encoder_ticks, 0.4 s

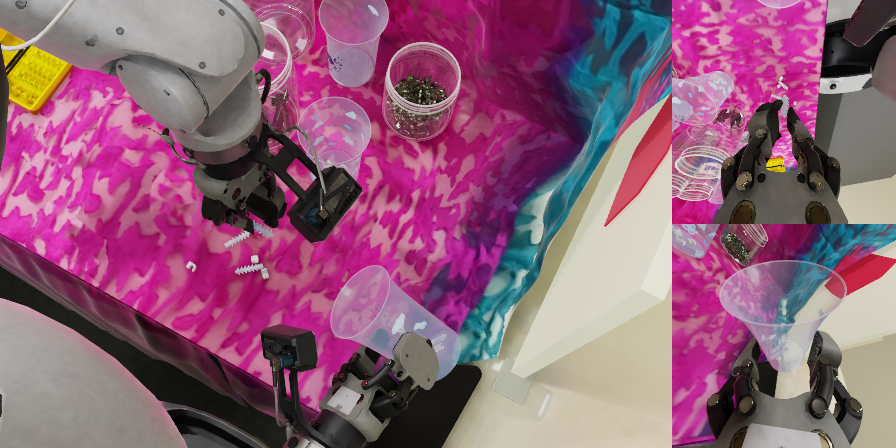R joints -106 -56 41 -108 -146 50 45, 300 -176 115, 99 -11 -12, 3 -61 79, 69. L joints -28 -75 39 -100 -6 -23 -41, 324 24 182, -13 -17 -98, -99 10 12, 6. Camera 136 -182 946, 28 15 -95, 48 -88 0
843,1415,2514,818,390,2621,2564,69,1733,1198,2495,913,1980,1789,1576,6

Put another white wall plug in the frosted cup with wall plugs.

843,1415,2514,818,390,2621,2564,29,1796,1136,2393,937,1766,2063,1525,0
